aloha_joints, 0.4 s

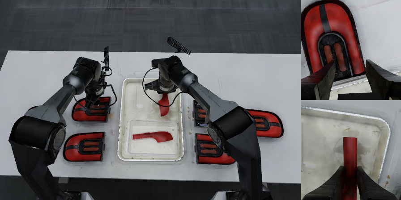R joints 30 125 -104 -3 63 25, 413 -49 84, 15 3 -99, 13 -99 -1, 20. L joints -13 111 -84 5 65 -94, 379 217 95, 3 10 -99, 96 -29 0, 49. Camera 1 -2 856, 43 1 -90, 0 -100 -2
[-0.219, 1.929, -1.464, 0.089, 1.136, -1.634, 0.49, 0.527, 2.178, -1.819, -0.051, 1.104, 0.433, 0.20]

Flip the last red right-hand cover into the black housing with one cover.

[-0.295, 1.877, -1.377, 0.092, 1.054, -1.357, 0.50, 0.369, 2.100, -1.710, 0.091, 1.123, -0.125, 0.00]
